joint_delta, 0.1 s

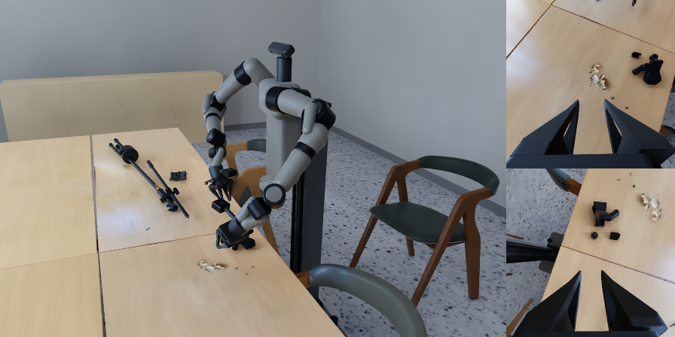R joints -43 37 -82 -120 3 39 -38, 295 74 122, -16 47 -87, 94 34 1, 32. L joints -12 93 -39 -89 41 -21 -49, 397 425 136, 32 -56 -77, -87 -49 -1, 41. Torso joints 690. Base. Camera 703 1616 832, -30 -89 -34, -95 32 0

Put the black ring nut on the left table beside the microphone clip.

R496507500495502498499501 L500500500500500500500501 B500500500
